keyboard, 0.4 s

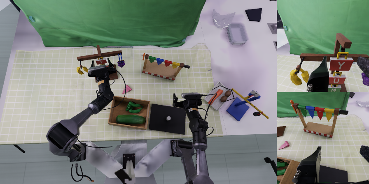R 297 851 257, -5 60 80, 100 1 6, 97. L -155 803 424, -20 17 97, 98 -1 20, 73. Camera 1045, 5 95 30, 100 -6 0

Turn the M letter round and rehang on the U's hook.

R> a28 f2 w37 k6 q2 L> a10 r15 s20 i1 e1 l1
